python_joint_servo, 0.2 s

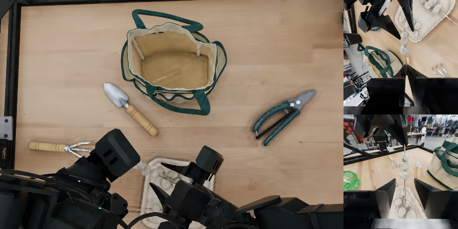R joints 17 120 69 18 41 23, -43 68 97, 45 79 -41, 87 -49 0, 40. L joints -15 85 65 -53 -28 43, -4 140 155, 38 -37 -85, -48 71 -52, 1. Camera 4 -1 706, 12 8 -99, 0 -100 -8
right.servo_j([0.298, 2.096, 1.199, 0.322, 0.723, 0.402])
right.gripper.move(0.040)
left.servo_j([-0.262, 1.489, 1.138, -0.933, -0.481, 0.749])
left.gripper.move(0.001)

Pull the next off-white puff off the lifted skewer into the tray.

right.servo_j([0.281, 2.104, 1.244, 0.294, 0.711, 0.386])
right.gripper.move(0.041)
left.gripper.move(0.000)
